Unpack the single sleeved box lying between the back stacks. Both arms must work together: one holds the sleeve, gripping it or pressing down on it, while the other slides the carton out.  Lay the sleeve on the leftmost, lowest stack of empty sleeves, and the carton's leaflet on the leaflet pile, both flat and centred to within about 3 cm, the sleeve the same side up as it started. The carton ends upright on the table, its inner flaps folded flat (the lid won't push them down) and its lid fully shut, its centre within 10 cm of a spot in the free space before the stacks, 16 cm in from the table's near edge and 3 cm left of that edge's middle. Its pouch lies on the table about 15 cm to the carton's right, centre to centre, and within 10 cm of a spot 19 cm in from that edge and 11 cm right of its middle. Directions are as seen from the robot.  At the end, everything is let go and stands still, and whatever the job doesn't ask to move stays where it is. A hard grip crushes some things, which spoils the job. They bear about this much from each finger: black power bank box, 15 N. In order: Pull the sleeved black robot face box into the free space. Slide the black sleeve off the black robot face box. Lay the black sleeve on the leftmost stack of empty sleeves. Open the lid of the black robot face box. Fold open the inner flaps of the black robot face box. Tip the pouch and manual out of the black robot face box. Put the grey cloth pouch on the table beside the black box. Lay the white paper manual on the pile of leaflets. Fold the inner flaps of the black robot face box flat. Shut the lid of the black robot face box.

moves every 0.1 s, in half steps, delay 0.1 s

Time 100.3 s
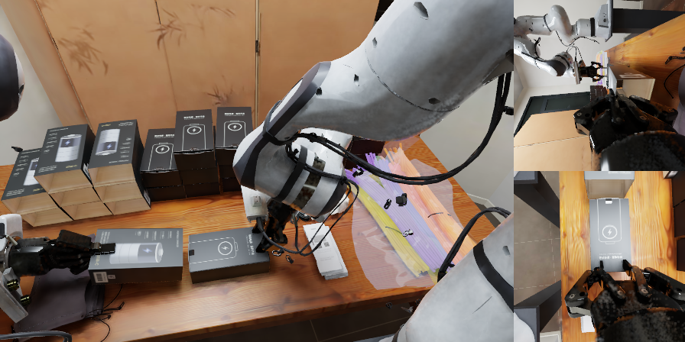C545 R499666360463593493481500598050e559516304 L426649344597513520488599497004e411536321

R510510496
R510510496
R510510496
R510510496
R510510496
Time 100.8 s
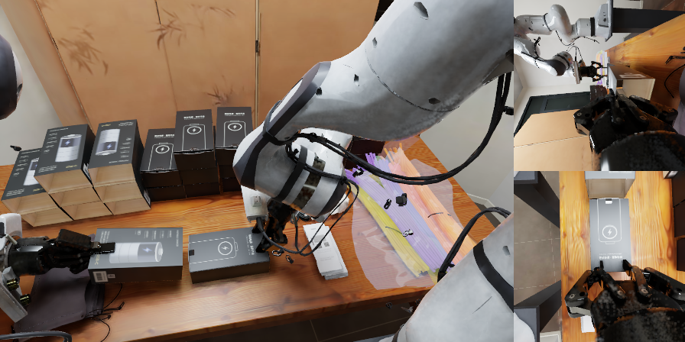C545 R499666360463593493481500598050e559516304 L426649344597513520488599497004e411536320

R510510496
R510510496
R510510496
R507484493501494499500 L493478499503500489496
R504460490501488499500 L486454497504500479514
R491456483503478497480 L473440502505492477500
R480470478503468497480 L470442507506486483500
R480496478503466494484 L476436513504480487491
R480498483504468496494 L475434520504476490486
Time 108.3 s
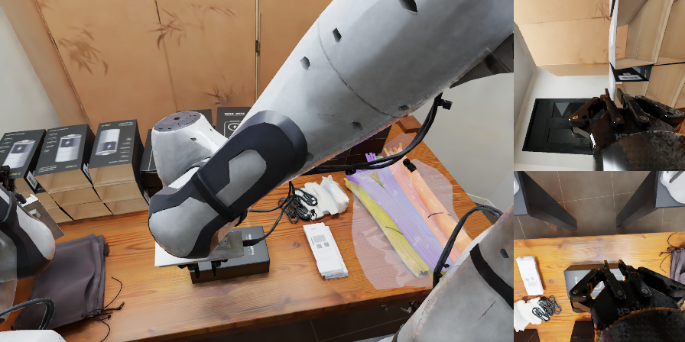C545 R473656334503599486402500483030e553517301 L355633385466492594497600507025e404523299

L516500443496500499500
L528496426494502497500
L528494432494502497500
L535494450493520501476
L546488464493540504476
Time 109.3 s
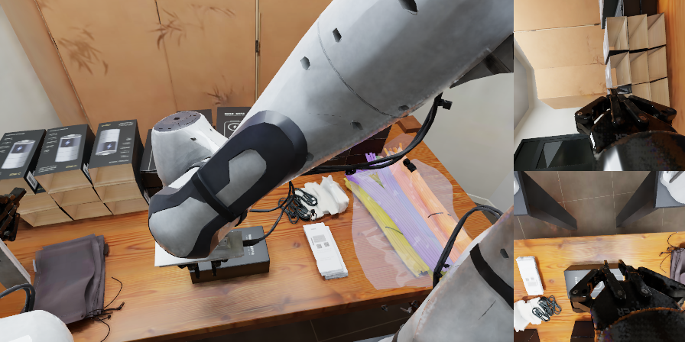C545 R473656334503599486402500483030e553517301 L375630368515503599494600497000e403517278

L554490491490556504500
L562496494487556507500
L568502497485554507500
L582514502480550511500
L591522502478548517500
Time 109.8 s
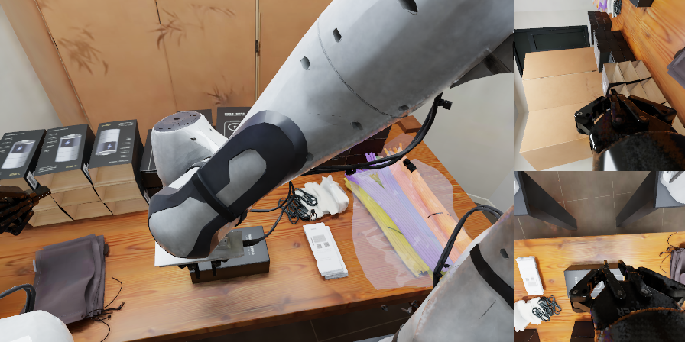C545 R473656334503599486402500483030e553517301 L391629367560516578485598491001e404517278

L602530505475542523500
L602536508472536526500
L606544506471532527500
L606544506473532527500
L603542506473532527500
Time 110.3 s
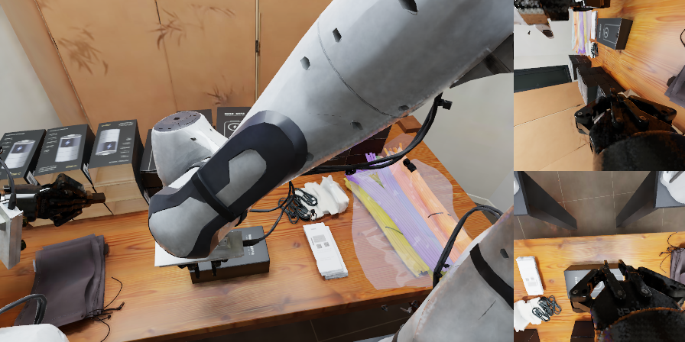C545 R473656334503599486402500483030e553517301 L418638369576547545458588479001e411516277

L602542508472532526500
L600542509471532527500
L599546510472532529500
L599544510472532529500
L599542510472532526500
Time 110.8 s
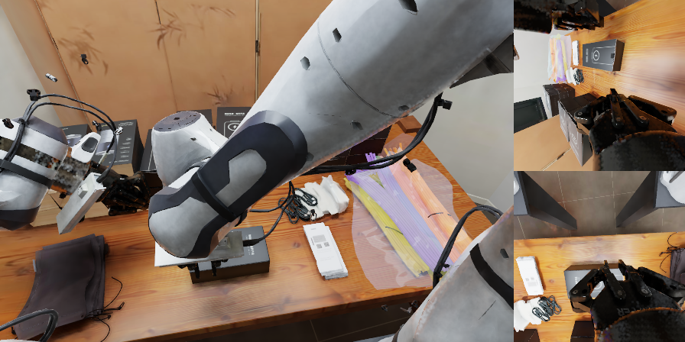C545 R473656334503599486402500483030e553517301 L446649371569572508431568477001e418517285

L598544509471534527500
L596546510472534529500
L554526508483518517500
L509508503494504506500
L477498495
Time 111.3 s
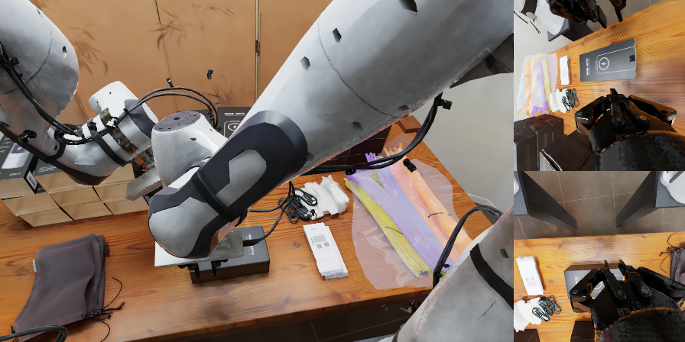C545 R473656334503599486402500483030e553517301 L468658373551583478414549485001e425522301

L494498492
L504502496
L499504496
L497504497
L497504497
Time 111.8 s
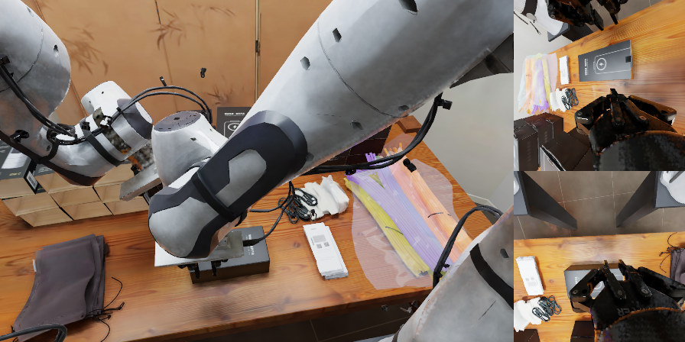C545 R473656334503599486402500483030e553517301 L467658373552583478414549485001e425522300

L497504497
L497504497
L497504497
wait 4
R503530503 L504526493
R504560504 L507552487
R503582508 L507562484
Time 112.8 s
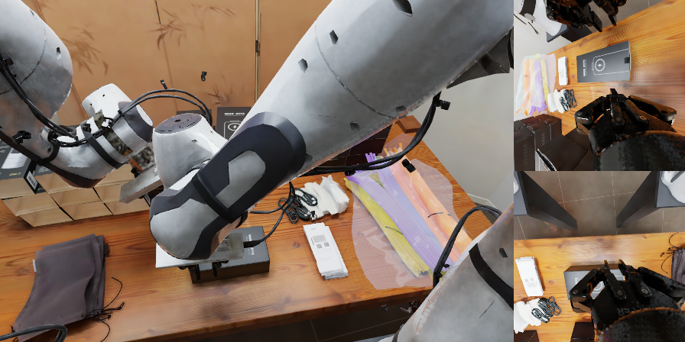C545 R473659334503599486402501483030e552517303 L467661371551583477414549485001e425522301

R502576510 L508550486
R499540516500498500500 L507520487
R497514520 L507506484
R496498516 L504496490
R499500504 L501496496
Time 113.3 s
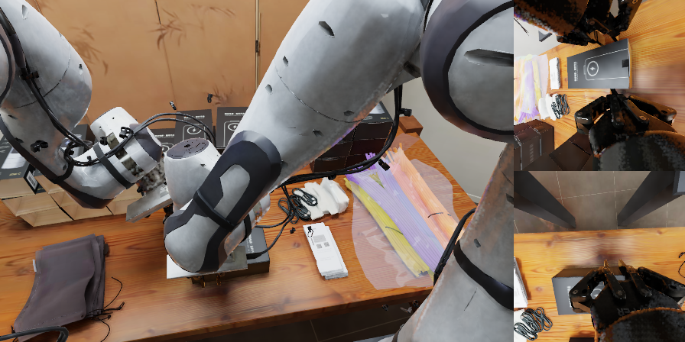C545 R474671337503599486402500482030e544521312 L468670367551583477414549485001e426525306

R499500501
R499496507
R499492510 L501502499
R499490510 L503504497
R500488508 L503506494
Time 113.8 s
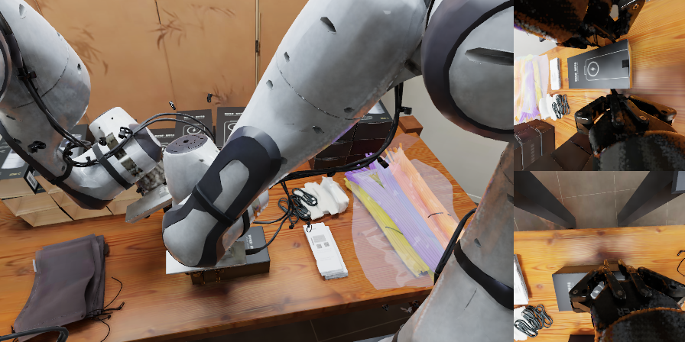C545 R473670338503599486402500482030e544521312 L468669367551583478414549485001e426525305

R499484510 L501508493
R499476507 L503506491
R499472507 L503504491
R500470506 L503502491
R500472506 L503502491
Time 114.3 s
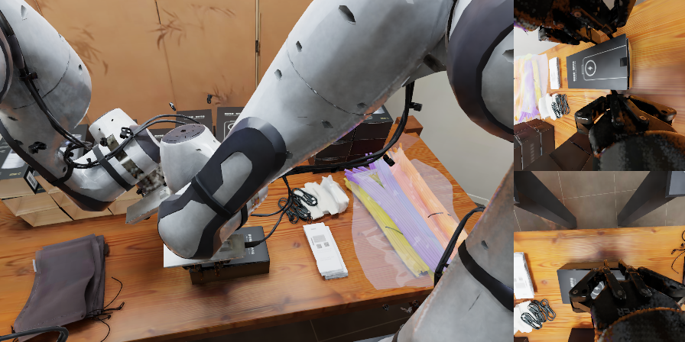C545 R473665339503599486402501481030e547519309 L468670367551583479414549485001e426525305

R499472504 L501502493
R499472504 L501500496
R500486492517500503469
R504500476533500507469 L503500500
R505518474547500509473 L499494513
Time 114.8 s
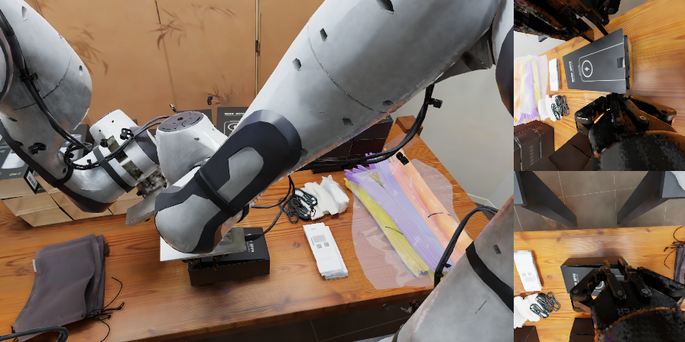C545 R473659338502600492402500481022e551517304 L468670366551583478414549485001e426525305

R508522489550502509483 L495488531
R500526508550502509493 L476468538
R496526510551500511500 L461454534
R494526509555500512500 L442432527
R493526510562500514500 L437422525
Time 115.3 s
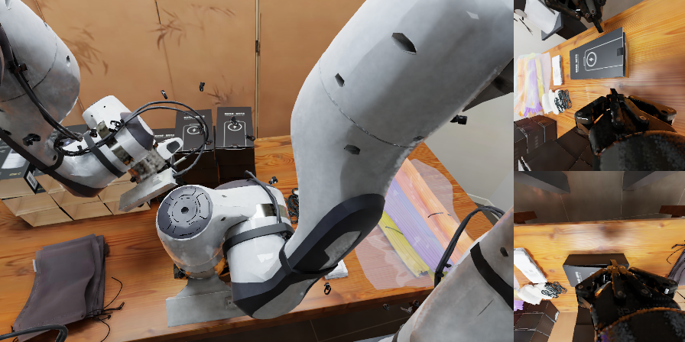C545 R474663336496596529402502482000e552517300 L463663372551583478414549485001e424524304

R489514520565498516500e458512520 L461452514
R483504528564498518500e456514516 L487486507
R483486531543498517500e480506503 L504508501
R490478521516498510500 L501502507
R500484514 L497496506
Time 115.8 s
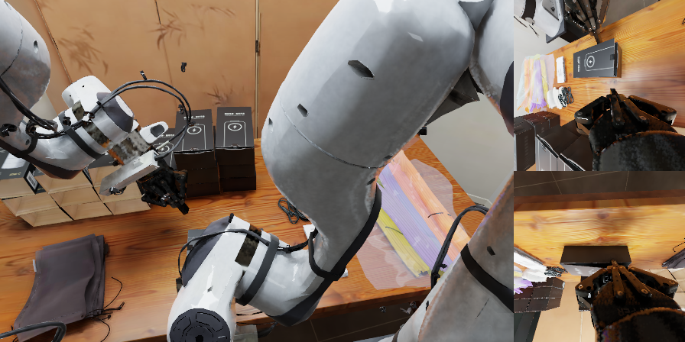C545 R473664341489576564402500482000e546519302 L457656374551583477414549485001e422522299

R503494506 L497496506
R501506493 L497496506
R497502497 L497496506
L497496506
L497496506
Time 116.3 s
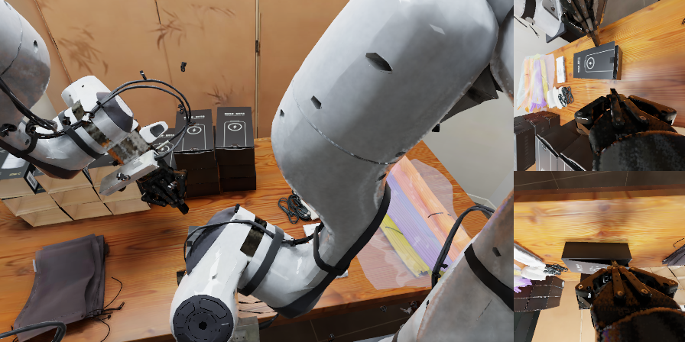C545 R474662342488577563402500482000e548518301 L457656374551583477414549485001e422522299

L499498504
hold
hold
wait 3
R494506492500510500500
R486512483500520500500
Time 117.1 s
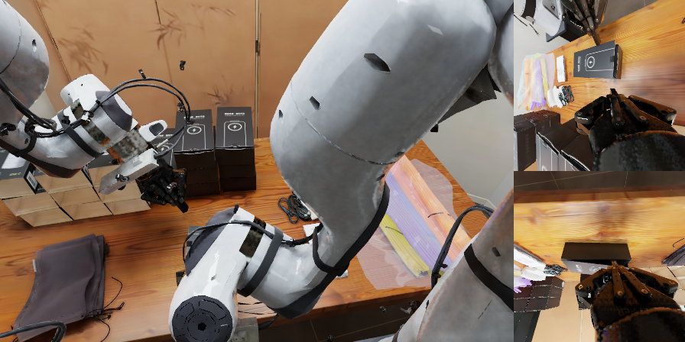C545 R474663342489577563401500483000e547518302 L457655374551583478414549485001e422521299

R479516482500516497500
R480516489501508499500
R492510506
R494504511
R497496517
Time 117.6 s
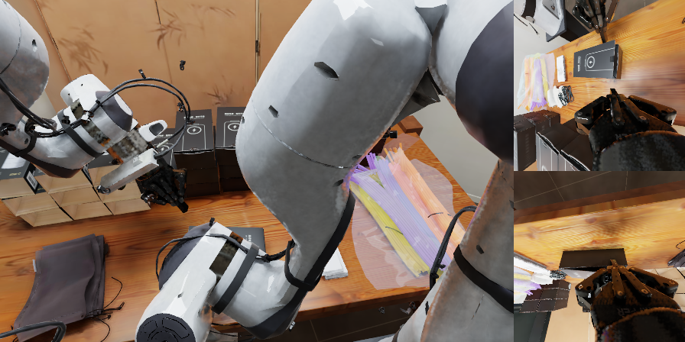C545 R470666340496576564400501493000e541521306 L457655375551583478414549485001e422522299

R502492518
R503484517
R504478516
R506486508
R504496501
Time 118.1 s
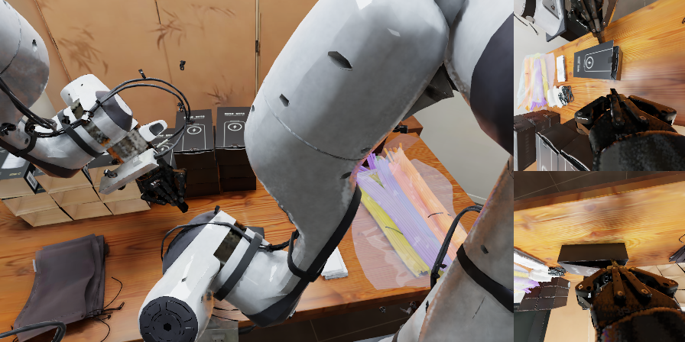C545 R470663344495576565400500493000e543520305 L457655375551583478414549485001e422522299

hold
hold
hold
R507478507499502499500 L499498499503514500540
R517458514499504499500 L496496499508528500540
R531438514500512500500 L494494497510534501540
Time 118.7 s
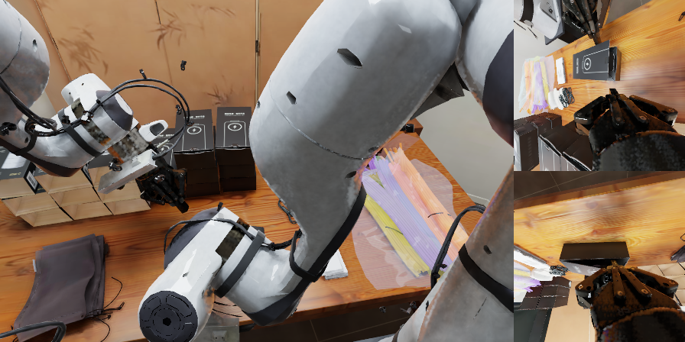C545 R471661345497577564400501494000e546519303 L457655374550583476414550492008e422522299

R544440507500522500500 L496496496509532503540
R533458501500518500500 L497496494506520503540
R533460501500522500500 L497496497507522501540
R548462502500534500500 L494496497510532501539
R554456502500538497500 L494492497509536503529
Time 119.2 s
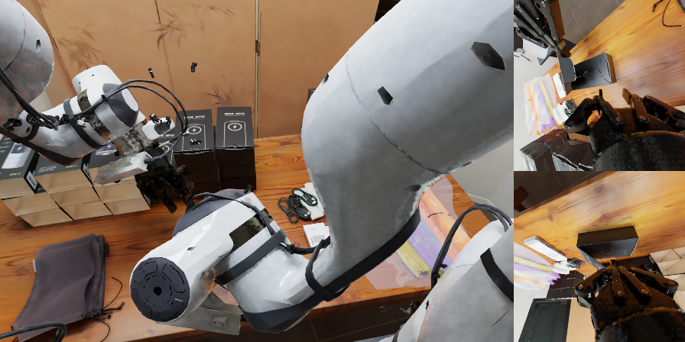C545 R480648347509577564401499514000e558516291 L455655374542586472414548519056e423522300

R552460498500536497500 L496492499509534503520
R555472501499538499500 L493496496509534503510
R557472502500538500500 L493496496510534501500
R561478501500538500500 L496494496510534501500
R565482499500538500500 L494492497511534503500
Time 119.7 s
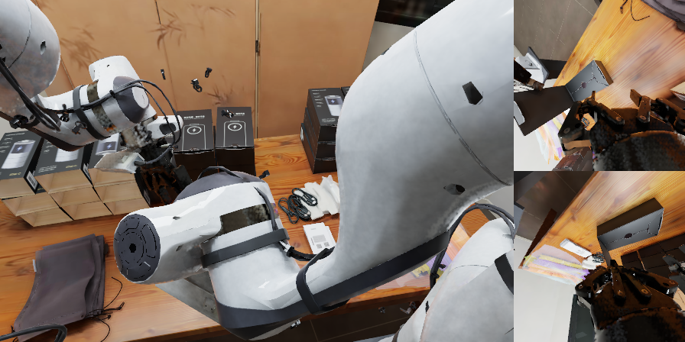C545 R495640347531577556412500548000e566515285 L454653374531589468425544549081e424522300

R569492501500534500500 L494492494510536504500
R571496502500532500500 L496492496510534504500
R538472493492506506500 L494494497510534501500
R503442483483482511500 L491494497510534501500
R490424473480474517500 L491494497511534503500
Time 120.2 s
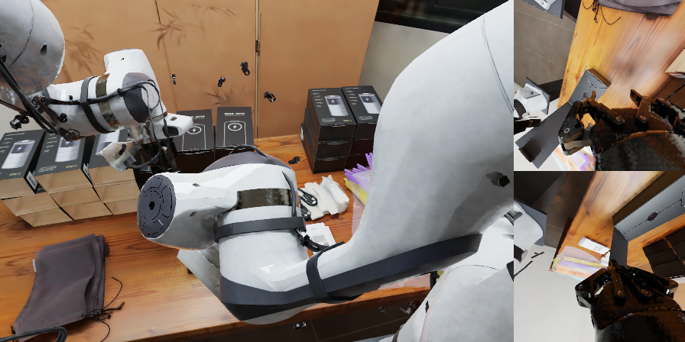C545 R508635347540580546423501564000e574516279 L453652373519593468445537575081e425521297

R498434470479476513500 L494494494511534503500
R498450484480478511500 L520498474509528503500
R501454490482482510500 L541506456507522501500
R504464493486484509500 L548508454507516501500
R520470508486484509540e549524484 L542508457507514501500
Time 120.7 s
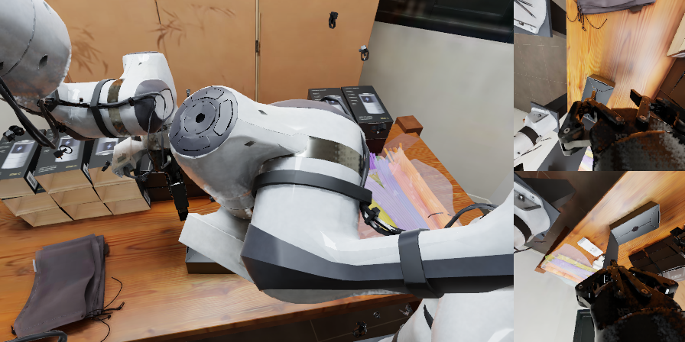C545 R507619342521590537412501547000e597523270 L458652368510595472466530589081e427519292

R533476527485484507540e547526484 L542506457506516503500
R537478534485486507540 L545506457506518503500
R537488536489488506540 L543506456507516501500
R544496543490490504540 L538506459506516500500
R551500553492492503539 L541508456506516500500
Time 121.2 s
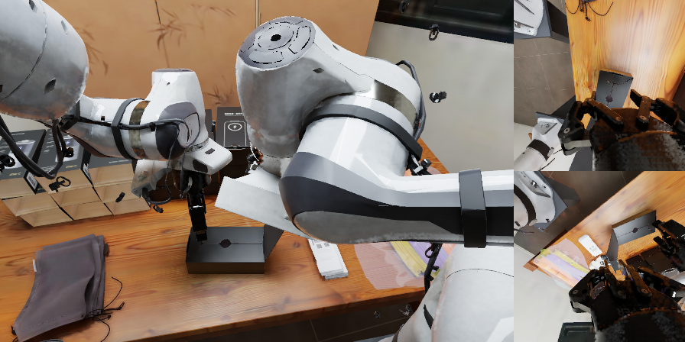C545 R514614348511595527406501535035e607528268 L469654357505597475480525595081e429517286

R550498555492490503530 L546508456506516500500
R547496552490490502521 L543510459507516501500
R547494552490490504512 L542512457507516501500
R550494552490490504500 L525522474504508501500
R549498550492490503500 L507532490
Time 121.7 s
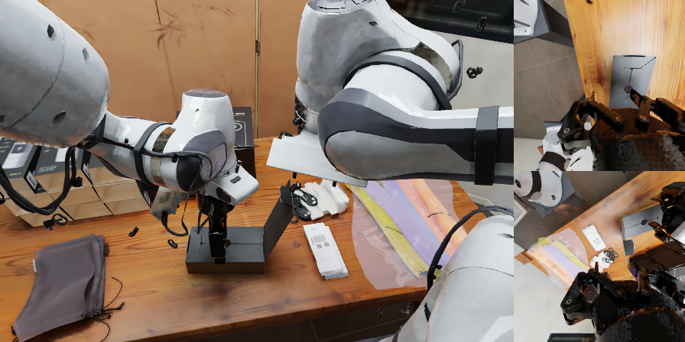C545 R527613362506598519404501527070e610530268 L481657346502598479494521598081e431517282

R544498549490492502500 L497536500500502500500
R527498532494494500500 L501524499
R523498525497494500500 L501506499
R523498522497496500500
R527498527496496501500
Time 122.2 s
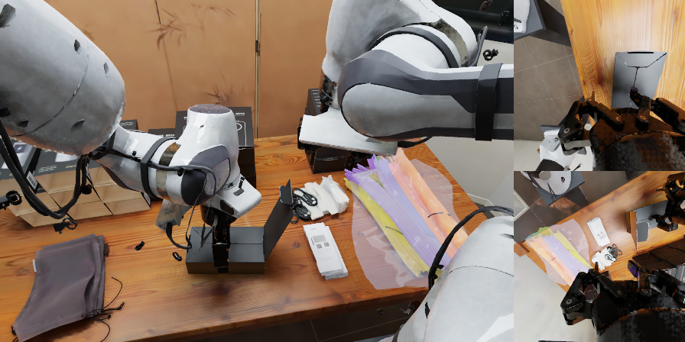C545 R536613371503599513402501521070e609528271 L481663345502598479495521598081e433518286

R520498522496496501500
R513500515
R513500513497498500500
R513498513
R513498513499498499500
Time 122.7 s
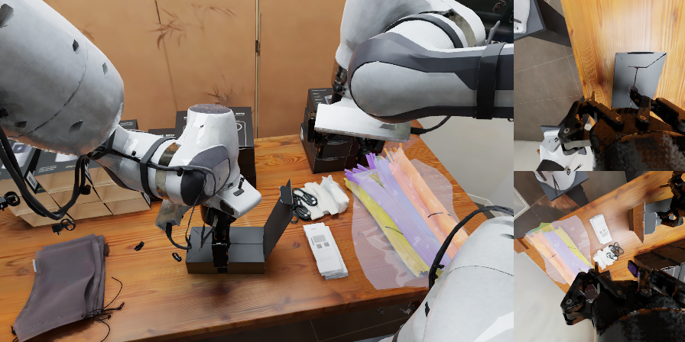C545 R540613375502600510402500518070e609528273 L481662345501598480495520598081e433518286

R513498513500496500500
R513500513
R509500508
R501500504
hold
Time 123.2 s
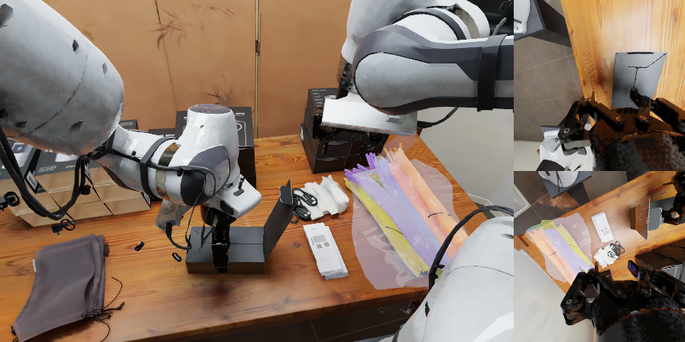C545 R542613377501600509401500517070e609527273 L481662345501598480495520598081e433518286

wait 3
L500506506501506501500
L499512513501510501500
L502520513500506500500
L501524507
L500520503
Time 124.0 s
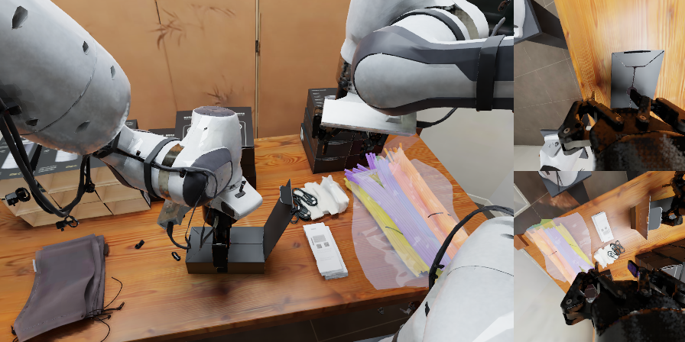C545 R542613377502600509401500517070e609527274 L481665346500598480498520598081e433519288

L500516500
L500516500
L500518500
L501510499487500499500
L501502499473500499500
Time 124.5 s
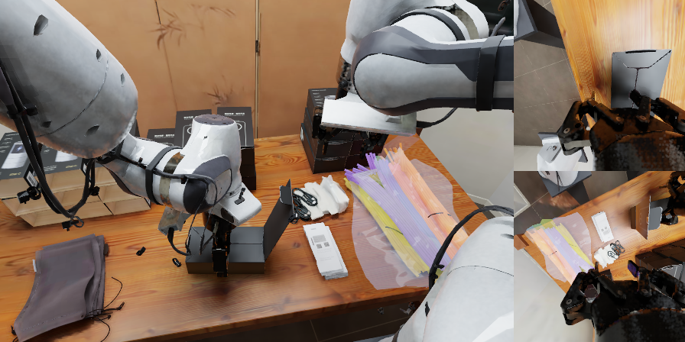C545 R542613377502600509401500517070e609527274 L481669346500598479499521598081e434520292

L503496503466500497500
L501498504467500499500
L503488497482500499500
L504476499
L501468490504500499500
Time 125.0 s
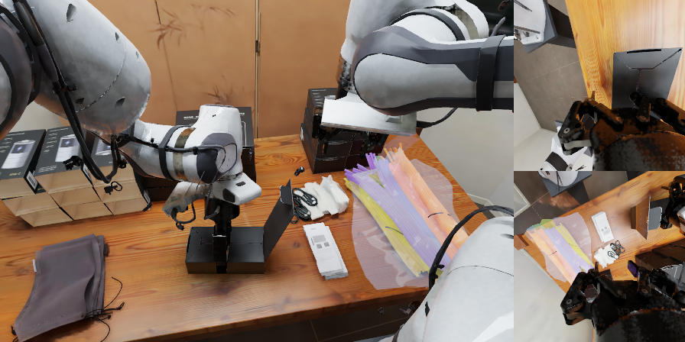C545 R542613377502600509401500517070e609527274 L481667345500591458498542591081e435523300

L501470482507500499500
L501480473510500498500
L503486469513500498500
L501492465508500500500
L503496469
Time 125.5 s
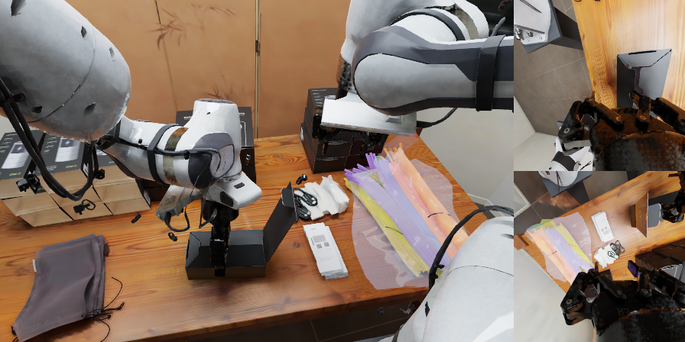C545 R542613377502600509401500517070e609527274 L481660339500594465499535594081e433519289

L503498477501498499500
L503500489
L501500487
L503502489
L503502486
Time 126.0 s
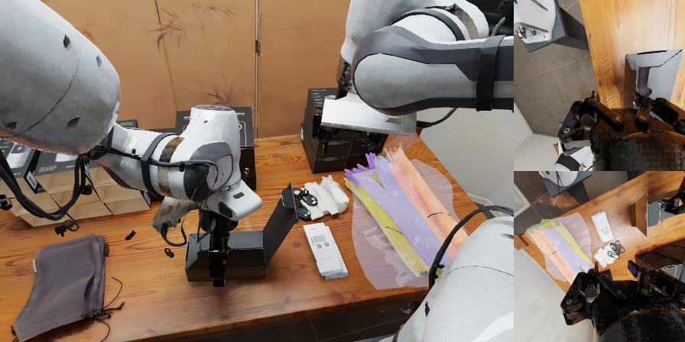C545 R542613377502600509401500517070e609527274 L481660334500594466499534594081e432517283

L503502486
L503500486
L503502489
L503500494
hold
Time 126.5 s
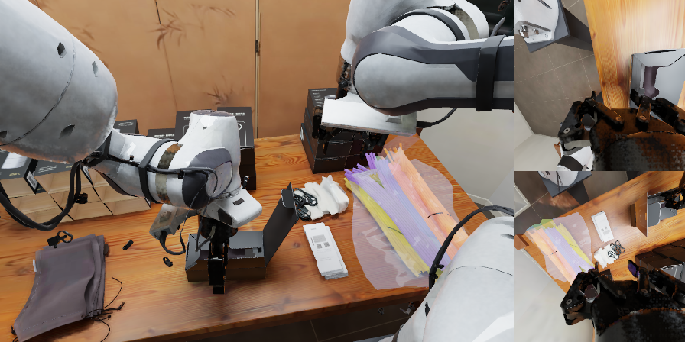C545 R542613377502600509401500517070e609527274 L481660331500594466499534594081e432517281

hold
hold
hold
hold
hold
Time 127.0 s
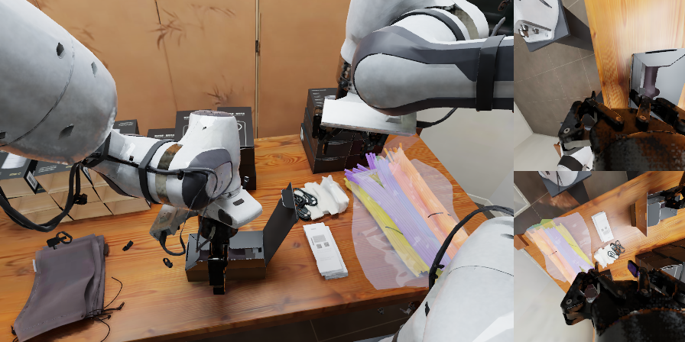C545 R542613377502600509401500517070e609527274 L481660331500594466498534594081e432517280

L490490502500496500500
L477478503500492500500
L472476497500492500500
L479480490500494500500
L493494485
L498500484
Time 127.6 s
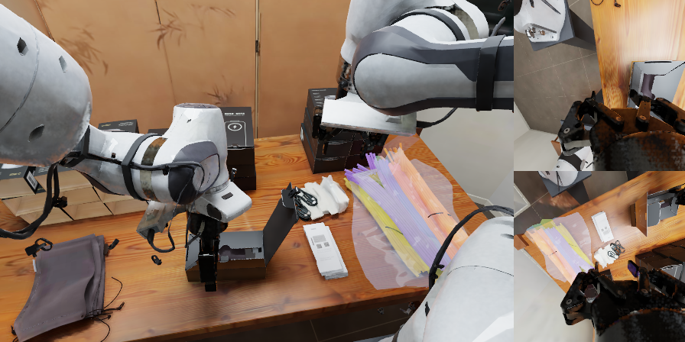C545 R542613377502600509401500517070e609527274 L477656330502594467493533594081e429515275

L501502484
L501502487
L500500494
hold
hold
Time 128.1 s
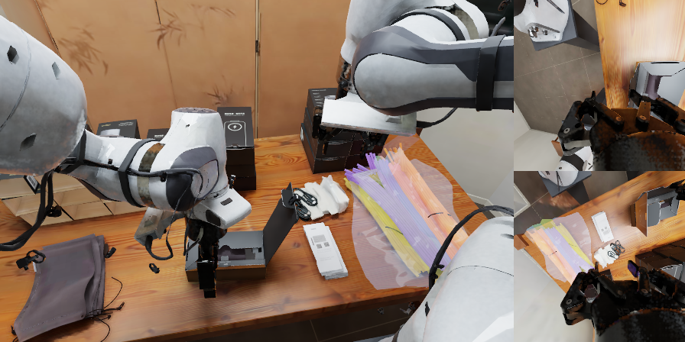C545 R542613377502600509401500517070e609527274 L477656328502594467493533594081e429515273

hold
L503498531510502507500
L503494562520502511500
L505494564520502514500
L501498559517502514500
L501498568523504517500
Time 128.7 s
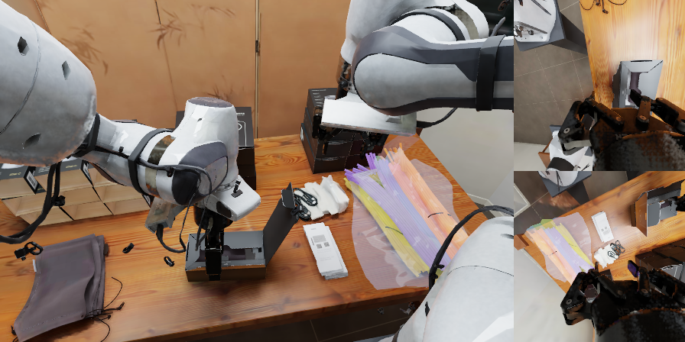C545 R542613377502600509401500517070e609527274 L478655338495598479493521597081e430516275

L502496558520502514500
L493500544520500517500
L485504541521500521500
L482506541527500527500
L481506534524498527500
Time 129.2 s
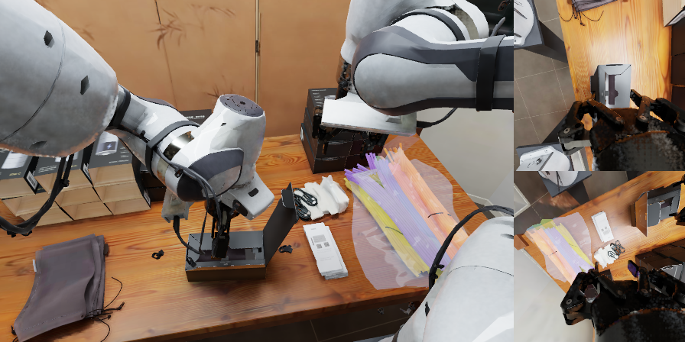C545 R542613377502600509401500517070e609527274 L477654351479598499492500600081e432516279

L476506530526498528500
L476504530524498527500
L479516530524498527500
L476528530524496527500
L478546528520496522500
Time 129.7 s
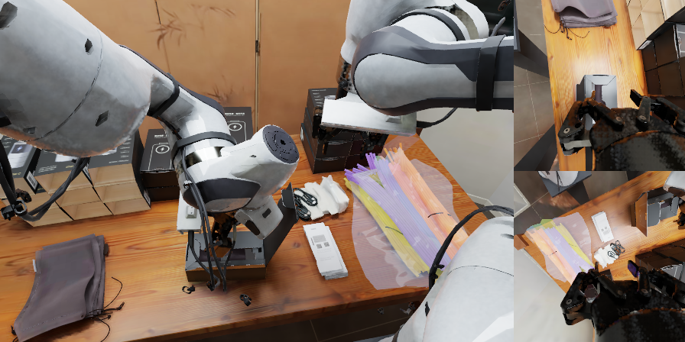C545 R542613377502600509401500517070e609527274 L471657358456588519493476597081e435518286

L480556526514496520500
L480552520509496511500
L486544517506498508500
L486520509
L486504506
